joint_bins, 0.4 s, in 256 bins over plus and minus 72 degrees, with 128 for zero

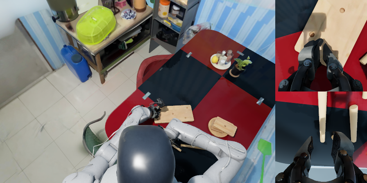R joints -13 -37 -4 -111 -21 8 85, 307 -230 69, -9 -13 -99, 83 -56 0, 36. L joints 44 -103 -57 -50 81 -25 -41, 525 -145 63, 37 -60 -71, -85 -52 0, 0. Camera 21 13 1300, 48 0 -88, 2 -100 1

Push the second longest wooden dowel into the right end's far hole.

127 127 126 130 127 128 126 76 128 128 128 128 128 128 128 0
